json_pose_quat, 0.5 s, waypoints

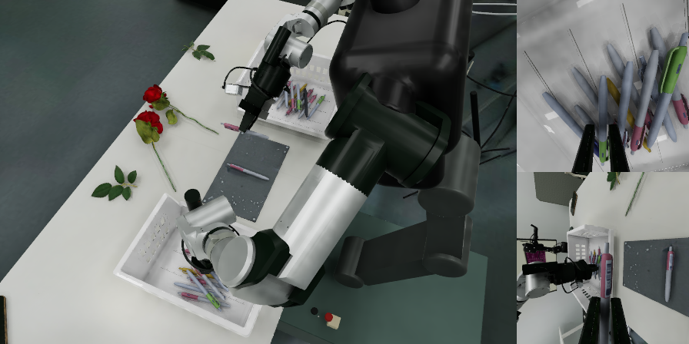R 303 -3 216, 22 76 -62, -5 -62 -78, 9. L 269 319 42, -1 0 -100, 41 91 0, 14. Camera 38 609 1007, 19 -52 -84, -94 -35 0
{"right": {"position": [0.303, -0.003, 0.216], "rotation": [0.429, -0.896, 0.070, -0.091], "gripper": 0.009}, "left": {"position": [0.269, 0.319, 0.042], "rotation": [0.003, -0.208, -0.978, 0.000], "gripper": 0.014}}

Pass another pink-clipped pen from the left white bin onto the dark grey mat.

{"right": {"position": [0.282, 0.002, 0.072], "rotation": [0.187, -0.980, 0.049, -0.043], "gripper": 0.000}, "left": {"position": [0.269, 0.318, 0.042]}}
